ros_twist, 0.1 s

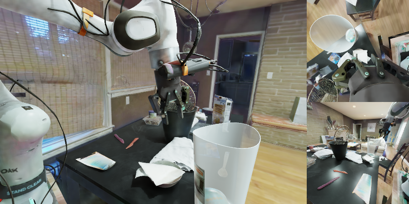R 365 -335 377, 20 -8 -98, -93 31 -21, 55. Camera -18 -613 530, 70 68 -21, 70 -71 2

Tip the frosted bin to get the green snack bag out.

twist: {linear: {x: 0.010, y: -0.089, z: -0.007}, angular: {x: 0.02, y: 0.06, z: 0.07}}
gripper: {position: 0.055}
